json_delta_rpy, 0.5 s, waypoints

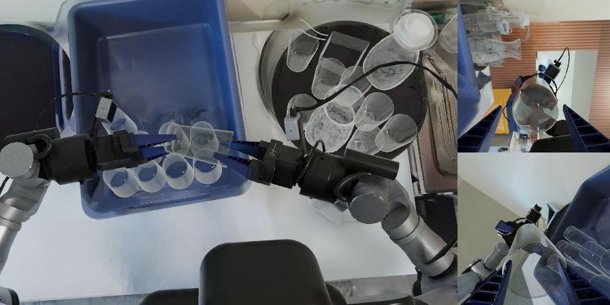R 342 9 288, 40 92 -2, 55 -26 -80, 62. L 362 102 285, 16 -99 0, 0 0 100, 82. Camera 120 12 1269, 21 -1 -98, -7 -100 0

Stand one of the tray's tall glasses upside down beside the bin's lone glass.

{"right": {"position": {"x": 0.0, "y": 0.2, "z": 0.4}, "rotation": {"roll": 0.0, "pitch": -0.1, "yaw": 0.0}, "grip": 0.21}, "left": {"position": {"x": 1.3, "y": -5.2, "z": 0.7}, "rotation": {"roll": 0.0, "pitch": 0.0, "yaw": -0.2}, "grip": 0.10}}
